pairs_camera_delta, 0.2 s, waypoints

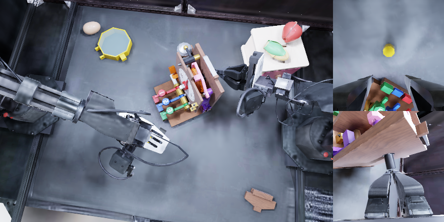R 156 -112 617, -82 -32 48, -9 -75 -66, 0. L -49 60 649, 10 13 99, -86 -48 15, 48. Camera 718, -1 -23 -97

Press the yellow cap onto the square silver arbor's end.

R: position x=+1 y=+2 z=+2 rotation rx=+0.0 ry=+0.4 rz=+0.0 | L: position x=-6 y=+13 z=+5 rotation rx=-3.1 ry=-2.6 rz=-1.4 grip=+1
